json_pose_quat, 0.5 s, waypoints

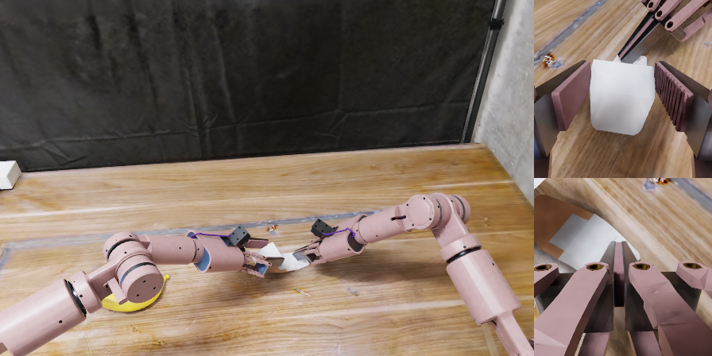R 591 -142 20, 41 52 -75, 78 -62 0, 0. L 567 -74 63, 39 -72 -58, -88 -47 0, 50. Camera -18 -33 768, 76 -5 -65, -9 -100 -2
{"right": {"position": [0.591, -0.142, 0.020], "rotation": [0.153, -0.842, -0.407, -0.319], "gripper": 0.000}, "left": {"position": [0.567, -0.074, 0.063], "rotation": [0.236, 0.763, -0.455, 0.394], "gripper": 0.050}}

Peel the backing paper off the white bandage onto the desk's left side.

{"right": {"position": [0.590, -0.143, 0.018], "rotation": [0.154, -0.844, -0.405, -0.316]}, "left": {"position": [0.573, -0.060, 0.067], "rotation": [0.231, 0.770, -0.448, 0.390], "gripper": 0.047}}
